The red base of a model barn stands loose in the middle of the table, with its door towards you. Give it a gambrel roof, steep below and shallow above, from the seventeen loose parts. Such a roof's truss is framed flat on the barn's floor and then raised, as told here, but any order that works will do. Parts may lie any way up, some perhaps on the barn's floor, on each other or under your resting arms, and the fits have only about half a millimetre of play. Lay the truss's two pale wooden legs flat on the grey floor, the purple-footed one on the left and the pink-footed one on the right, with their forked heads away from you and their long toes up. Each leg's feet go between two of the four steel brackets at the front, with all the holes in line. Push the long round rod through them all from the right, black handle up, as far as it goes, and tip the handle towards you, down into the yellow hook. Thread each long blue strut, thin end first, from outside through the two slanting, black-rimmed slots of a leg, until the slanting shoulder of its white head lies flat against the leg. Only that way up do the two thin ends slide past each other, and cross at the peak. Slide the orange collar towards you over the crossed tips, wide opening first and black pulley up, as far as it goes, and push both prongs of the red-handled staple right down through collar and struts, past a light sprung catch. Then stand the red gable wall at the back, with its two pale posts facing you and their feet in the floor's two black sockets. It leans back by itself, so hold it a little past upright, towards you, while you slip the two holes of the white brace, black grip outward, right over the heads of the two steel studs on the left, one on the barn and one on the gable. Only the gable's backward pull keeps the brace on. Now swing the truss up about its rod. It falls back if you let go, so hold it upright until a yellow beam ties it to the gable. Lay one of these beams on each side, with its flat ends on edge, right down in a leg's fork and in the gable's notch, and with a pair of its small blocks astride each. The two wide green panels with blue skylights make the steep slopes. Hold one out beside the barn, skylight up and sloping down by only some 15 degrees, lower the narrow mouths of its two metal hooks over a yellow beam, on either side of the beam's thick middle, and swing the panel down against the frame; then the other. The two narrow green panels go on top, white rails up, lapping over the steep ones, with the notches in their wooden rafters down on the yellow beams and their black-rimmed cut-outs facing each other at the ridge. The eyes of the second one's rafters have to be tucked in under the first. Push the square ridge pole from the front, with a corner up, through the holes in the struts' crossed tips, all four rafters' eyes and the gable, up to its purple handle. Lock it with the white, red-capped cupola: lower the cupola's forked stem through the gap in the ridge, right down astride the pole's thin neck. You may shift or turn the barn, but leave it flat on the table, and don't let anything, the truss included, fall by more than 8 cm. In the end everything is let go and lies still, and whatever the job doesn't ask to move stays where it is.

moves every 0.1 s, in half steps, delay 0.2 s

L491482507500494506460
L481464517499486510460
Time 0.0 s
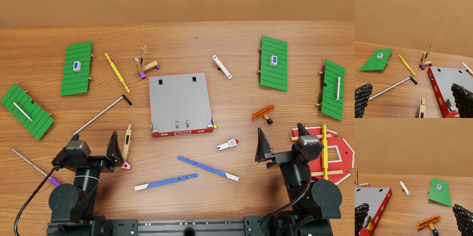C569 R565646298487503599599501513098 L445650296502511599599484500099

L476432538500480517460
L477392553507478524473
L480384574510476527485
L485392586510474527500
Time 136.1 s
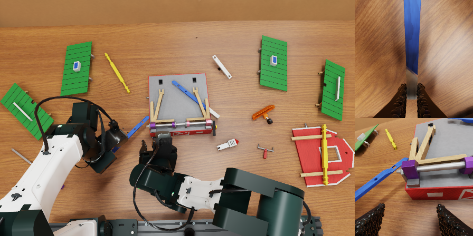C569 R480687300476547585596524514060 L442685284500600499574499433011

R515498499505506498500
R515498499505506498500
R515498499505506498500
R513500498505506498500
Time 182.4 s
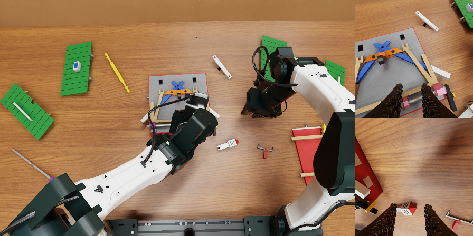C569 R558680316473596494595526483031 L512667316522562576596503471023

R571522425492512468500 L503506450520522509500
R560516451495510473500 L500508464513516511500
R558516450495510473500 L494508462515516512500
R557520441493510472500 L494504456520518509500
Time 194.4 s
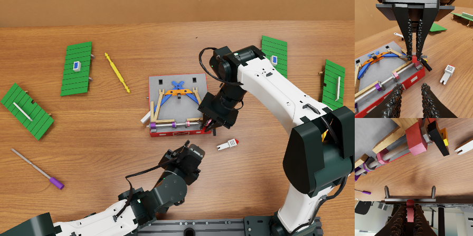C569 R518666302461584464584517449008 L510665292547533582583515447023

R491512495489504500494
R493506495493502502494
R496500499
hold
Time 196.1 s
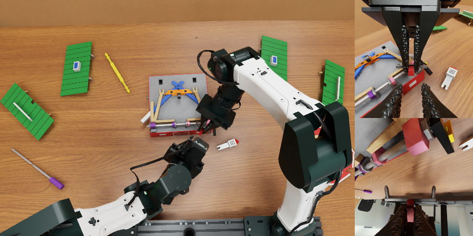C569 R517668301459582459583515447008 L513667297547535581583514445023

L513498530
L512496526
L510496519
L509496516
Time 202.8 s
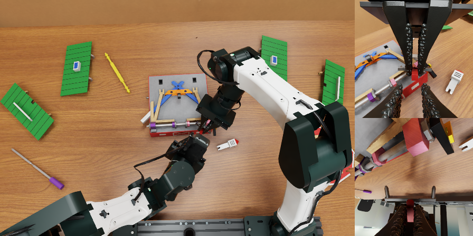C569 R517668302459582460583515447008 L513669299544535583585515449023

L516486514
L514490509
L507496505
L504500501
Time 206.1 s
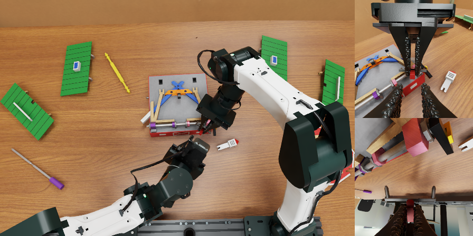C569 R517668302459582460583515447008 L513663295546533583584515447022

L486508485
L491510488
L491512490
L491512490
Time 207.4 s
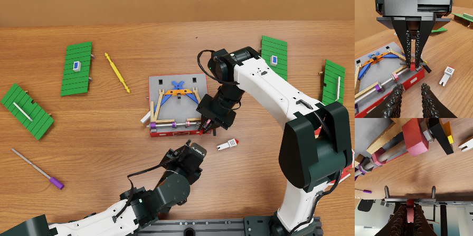C569 R517668302459582460583515447008 L511664292546534582584515448022

L514508522499502502490
L519512526
L523506531
L526496528
L527490526
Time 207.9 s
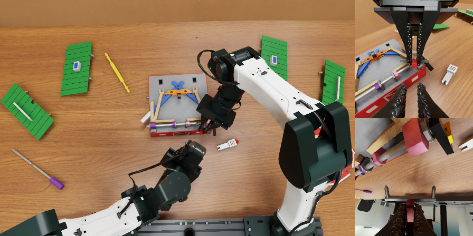C569 R517668302459582460583515447008 L510667294544536582584515448013

L525492526
L525492526
L525490526
L525490526
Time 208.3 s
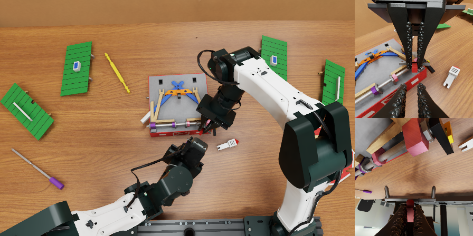C569 R517668302459582460583515447008 L512668297544536582584515448013

L525490526
L523492525
L520490522
L517490517
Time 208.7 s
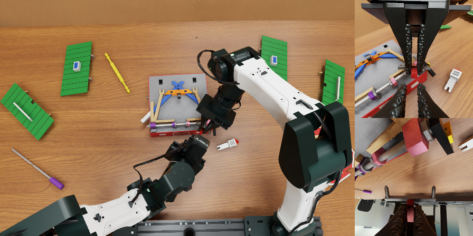C569 R517668302459582460583515447008 L513668299544536582584515448013

L518488515
L518488515
L516488514
L516488514
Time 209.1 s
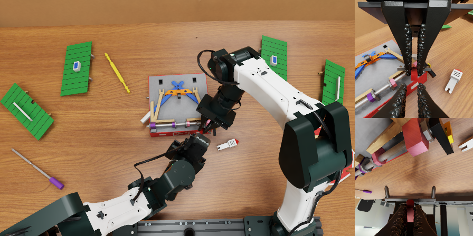C569 R517668302459582460583515447008 L514668299545536582584515448013

L511492510
L506496506
L503498503
L503498503
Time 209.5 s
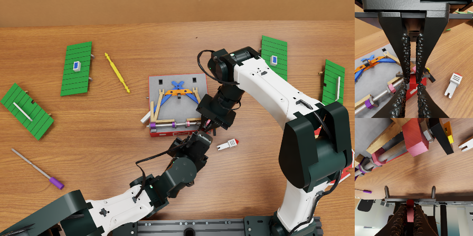C569 R517668302459582460583515447008 L515667301546535582583515447013

L503496503
L501496503
L501496503
L501496503
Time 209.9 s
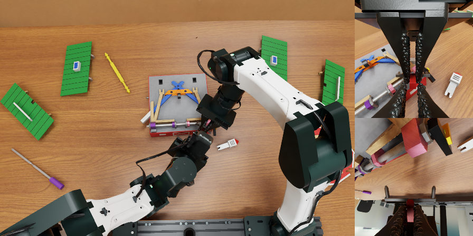C569 R517668302460582460583515447008 L515667301546535582583515446013

L502496501
L502496501
L502496501
L502496501
L502496501
L501496503
L502496501
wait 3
L501498498
L502498494
L502498494500500500487
L502498494500500500487
L501498496500500500494
L499498496500498500494
L499498497500498500494
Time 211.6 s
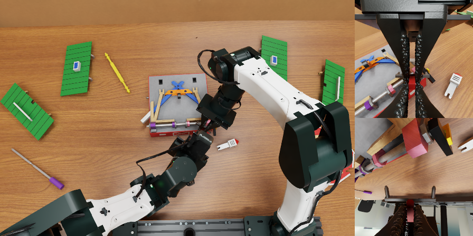C569 R517668302459582460583515447008 L516667301546535582583515447007

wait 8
R502496501
R503494503500502500494
R503494503
R503494503 L499498497
R503494503500500500515
R503494503500500500515
R501494503502502501511
R501494504 L504500495
R501494504 L505500493
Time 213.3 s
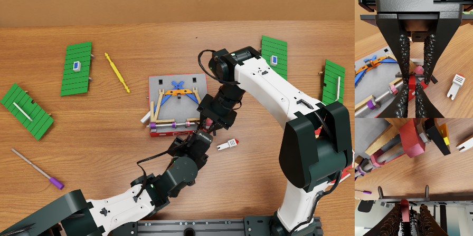C569 R518668302460582459583514446021 L515667301544535583584516449007

R501494504 L504500495
R508482513504498501500 L501500496
R521470524507496498500 L498504495
R532458537510498497500 L497506497
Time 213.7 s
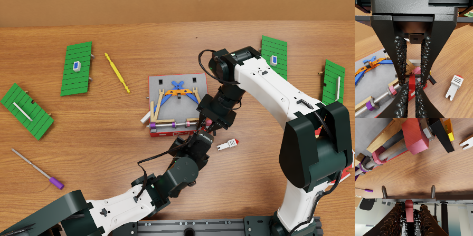C569 R517666301458580458583515446021 L516666301545534583584516448007

R544458545510498495500 L495508496
R564470548511508493500 L506502513494496498494
R579484547510514491500 L517494529490492492494
R582494537508516488500 L525484538490490486494
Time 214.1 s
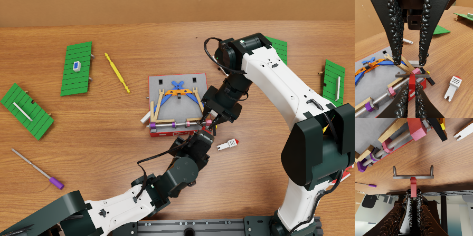C569 R520657305456580460581517444021 L516667301545535582584515448007

R588492533511516487500 L530486553485486488494
R594488529513518488500 L529500563477482494494
R595484525514518486500 L530496566477482492494
R598478516514520486500 L524494570477482494494
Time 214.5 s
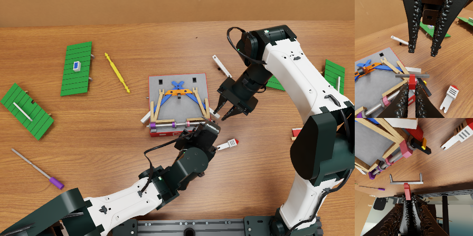C569 R531657311452581466573515433021 L521664307542540581587508451007

R601480508512520485500 L516504574473482499494
R588484503510516484500 L511508565477484500494
R578490500508514484500 L504510567474484501494
R572492496505512485500 L496516573468482506494
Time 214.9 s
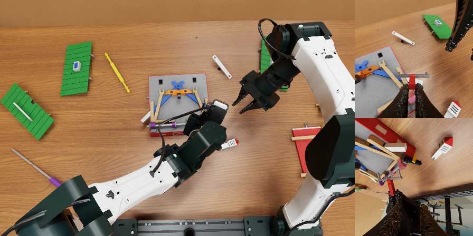C569 R544653314449582476562517424021 L525662317535551578591502458007

R558494493505508487500 L483514583464478506494
R543496492505502487500 L479510584465478504494
R527498490505498487500 L471504577464476500494
R524500492505496487500 L467504571464476500494
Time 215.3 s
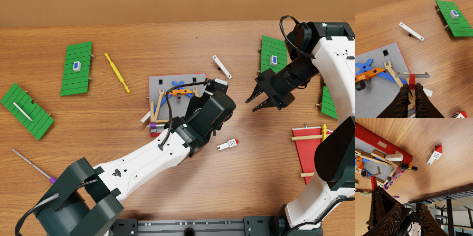C569 R550652315448583480557516420021 L522663328523569569595501468007

R524500492505496487500 L458502564465474498494
R524500492505496487500 L456500559465472496494
R522498493506498489500 L451504549463472496494
R516500497505498493500 L449508542463472496494
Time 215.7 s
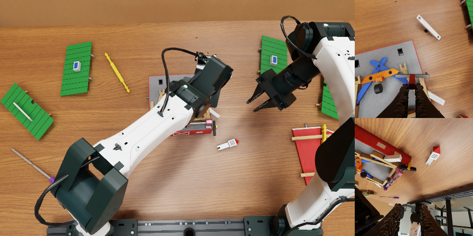C569 R551652314450584480558515420021 L515660337512583555598498481007

R510502501 L447522530463472497494
R503504503 L447534524464474500494
R501504503 L466536520475482500494
L474544514480486502494
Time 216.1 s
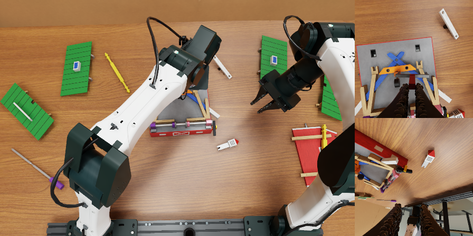C569 R553652313453586480560514421021 L506659340505593537600496496007

L476546508482488502494
L472548507482490504494
L471548509483490505494
L480538510490492505494
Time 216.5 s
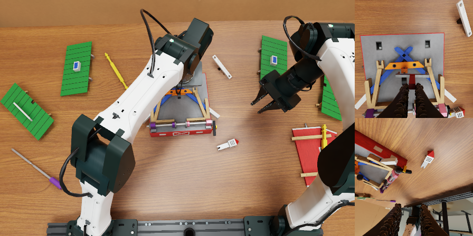C569 R553652313453586480560514421021 L502662340503596529600496503007

L486536510492496504494
L488536509494496504494
L488542511494496504494
L488546511496496505494
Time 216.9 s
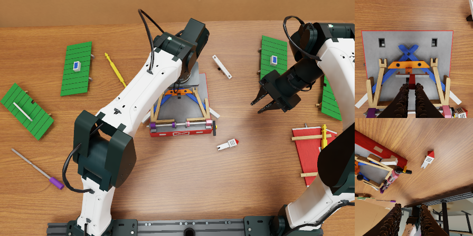C569 R553652313453586480560514421021 L501664340502597526600497505007

L486550510496498505494
L483550505494498506494
L479550499491498507494
L480544502491498507494
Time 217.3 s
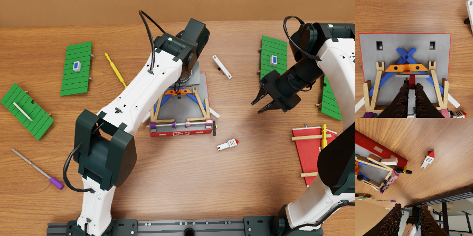C569 R553652313453586481560514421021 L502665341503596527600496505007

L481544500491498507494
L483544500491498507494
L483544500491498507494
L483536500494498506494
L487522500496498505494
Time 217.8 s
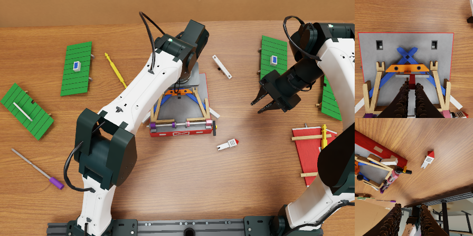C569 R553652313453586481560515421021 L501668342502597526600497505007

L495506502
hold
hold
hold
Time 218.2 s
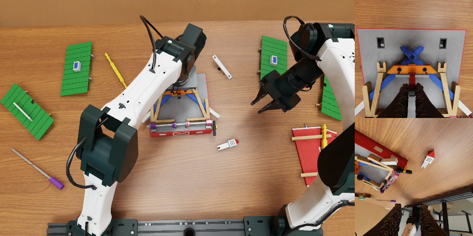C569 R553652313453586481560515421021 L499671341500597523600499506007

hold
hold
hold
hold
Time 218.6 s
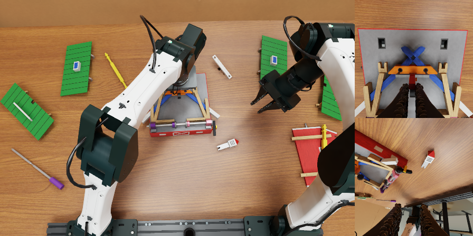C569 R553652313453586481560515421021 L499671341499597523600499507007

hold
L507498498
L510500497503502499494
L510502497
L506506494501502498494
L503506491
L502504488
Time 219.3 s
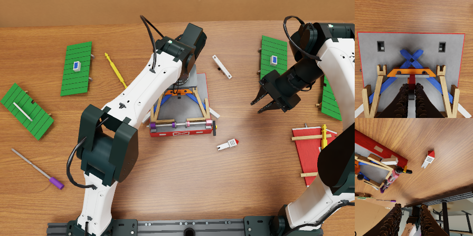C569 R553652313453586481560515421021 L500671343500597526600498507007

L504500489
L504502489
L504500489
L503498491
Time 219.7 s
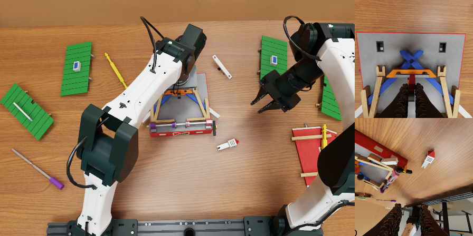C569 R553652313453586481560515421021 L499672342500597525600499507007

L505494493
L506492496
L504488499
L504488499
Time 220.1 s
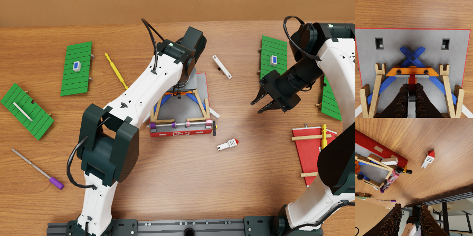C569 R553652313453586481560515421021 L499673341499597524600499506007

L504488499
L504488499
L503488499
L502490501
L502492501
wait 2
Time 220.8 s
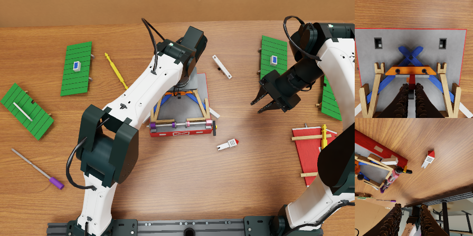C569 R553652313453586481560515421021 L500672341500597525600498506007

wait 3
L492502504501498503494
L485502505501496504494
L485502505
L488502504
L488502504
L490502505
L488502504
L490502505
L490502503
L492502504
L494502504
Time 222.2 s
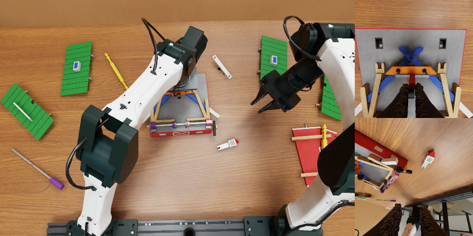C569 R553652313453586481560515421021 L500672341499597525600499506007

L495502502
hold
hold
hold
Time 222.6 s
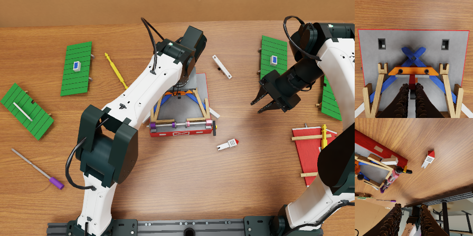C569 R553652313453586481560515421021 L499672341498597525600500507007

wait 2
L507502498
L511502498499502497494
L511502498
L511502498
L511502498
L510502497
L510502497
L507502498
L504502499
L504502499
L503502499
hold
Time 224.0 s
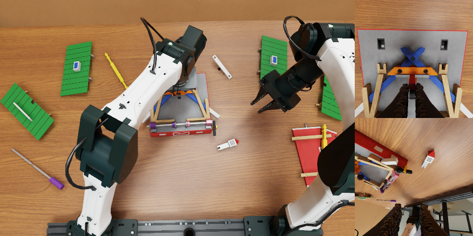C569 R553652313453586481560515421021 L499672341499597525600499507007

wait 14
L500506500
L499510502
L499512502
L499514502
L499514502
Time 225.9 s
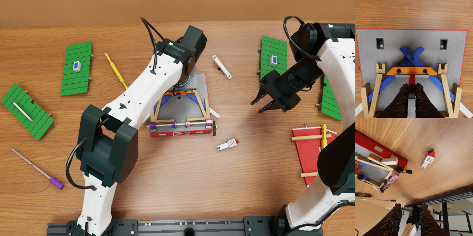C569 R553652313453586481560515421021 L500672341499597524600499506007

L500516500
L497516497
L496516494
L496516494
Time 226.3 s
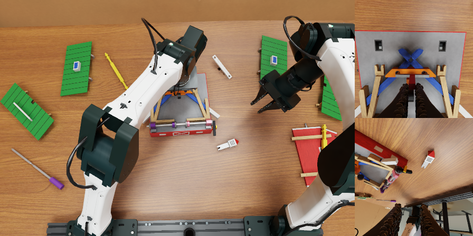C569 R553652313453586481560515421021 L500672342500597526600498506007

L496516494
L496516494
L494516494
L496512494
L496512492
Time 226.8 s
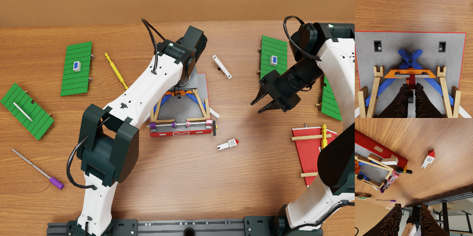C569 R553652313453586481560515421021 L500673342500597526600498506007

L494512494
L494510492
L491508488
L487508489497498501494
L483508488
L481506487
L482506485495496502494
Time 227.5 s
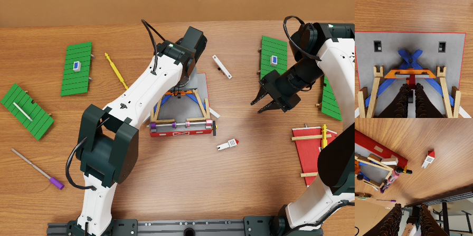C569 R553652313453586481560515421021 L500673342501596527600498506007

L486506486495496502494
L486508486494498504494
L486508486494498504494
L485508488495498502494
L487506489495498502494
L489506490495498502494
L489506490495498502494
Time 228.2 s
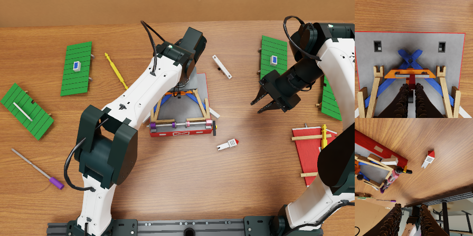C569 R553652313453586481560515421021 L500673342501596527600497506007

L489506490495498502494
L489506490495498502494
L489506490495498502494
L488504487
L488502487
L489502483
L492500480
L487500483
L486494491
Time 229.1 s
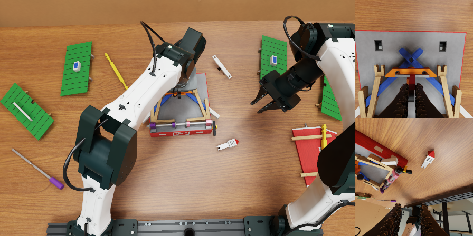C569 R553652313453586481560515421021 L499673341500597526600499506007

L489494490
L491494490
L491494490
L491494490
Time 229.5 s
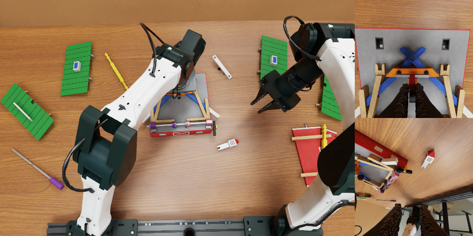C569 R553652313453586481560515421021 L499674341500596526600498507007

L491494490
L491494490
L490494492
L490494492
L491494490
L491494490
L490494492
L492494493
L498496495
L503498497500500500494
L504500499
L506504500
L506510500
L506516500
L504522499
L505524498497502501494
L504522495
L503524492495502502494
L501528490493502502494
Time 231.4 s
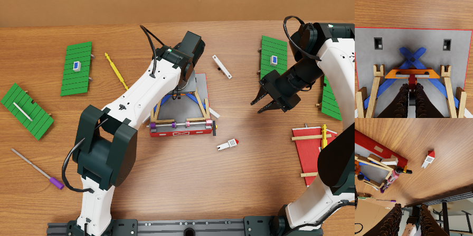C569 R553652313453586481560515421021 L499675341500596527600498507007

L500530489490502503494
L500530489490502503494
L500528489492502504494
L500528487492502504494
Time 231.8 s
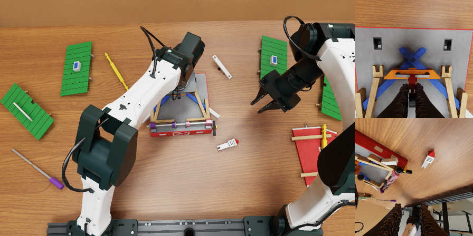C569 R553652313453586481560515421021 L499676341500596527600498507007

L500528487490502503494
L500528489490502503494
L500528489492502504494
L502526488492502504494
L500526487492502504494
L500526489492500504494
L500532489490500503494
L501538490490502503494
L503540491490502503494
L504544489488502504494
L505550487488502504494
L507554487488502504494
L507552487487502506494
L505552487487502506494
L507552487488502504494
L505552487488502504494
L505552487486502504494
